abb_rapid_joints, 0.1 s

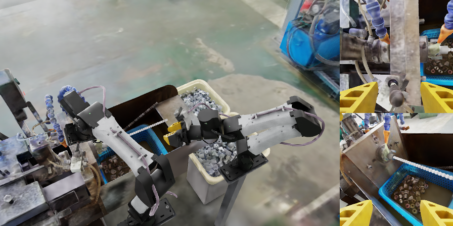R joints 55 50 19 12 6 22, 195 22 196, 62 72 -31, 63 -70 -34, 52. L joints 17 72 81 -68 -3 23, 281 327 287, 48 21 -85, -1 -97 -25, 46. Camera -367 354 1105, 55 -33 -77, -51 -86 1
T_ROB_R: MoveAbsJ [55.2,49.8,19.1,12.3,6.3,22.3], vmax, fine, tool0;
T_ROB_R: g_MoveTo 52.0;
T_ROB_L: MoveAbsJ [17.2,72.1,81.3,-67.6,-2.9,22.6], vmax, fine, tool0;
T_ROB_L: g_MoveTo 46.3;

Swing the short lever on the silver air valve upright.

T_ROB_R: g_MoveTo 51.3;
T_ROB_L: MoveAbsJ [17.6,70.6,90.7,-75.2,-2.8,22.9], vmax, fine, tool0;
T_ROB_L: g_MoveTo 46.6;
